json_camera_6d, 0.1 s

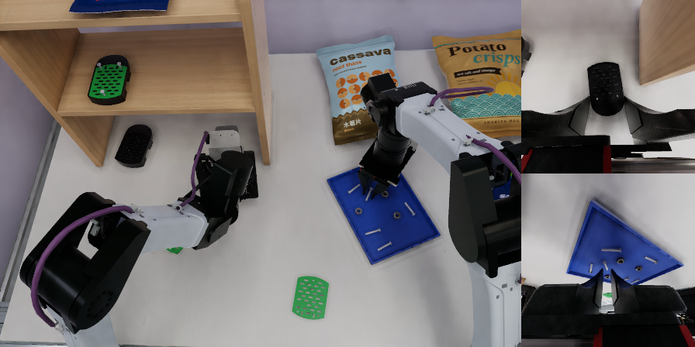R 228 34 898, 8 49 87, 80 49 -35, 14. L -65 4 943, 0 -50 87, 100 -6 -4, 66. Camera 852, -8 -46 -88
{"right": {"position": [0.228, 0.034, 0.898], "rotation": [0.599, -0.721, 0.349, 0.796, 0.491, -0.353], "gripper": 0.014}, "left": {"position": [-0.065, 0.004, 0.943], "rotation": [-0.070, -0.866, -0.495, 0.998, -0.060, -0.035], "gripper": 0.066}}

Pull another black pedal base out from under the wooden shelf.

{"right": {"position": [0.238, 0.031, 0.877], "rotation": [0.459, -0.803, 0.379, 0.886, 0.381, -0.264], "gripper": 0.014}, "left": {"position": [-0.065, 0.032, 0.908], "rotation": [-0.082, -0.854, -0.514, 0.997, -0.068, -0.046], "gripper": 0.025}}
